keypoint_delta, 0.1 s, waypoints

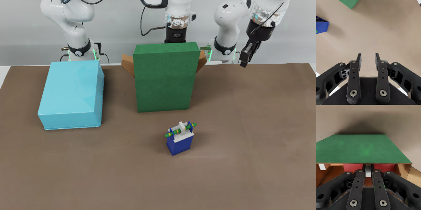R 77 679 712, 0 99 -15, 100 2 9, 13. L 322 571 612, 0 100 0, 62 0 78, 34. Camera 889, 2 81 59, 100 -2 0

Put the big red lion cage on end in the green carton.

R503505501516500501491499498 L500500500503500503497500497
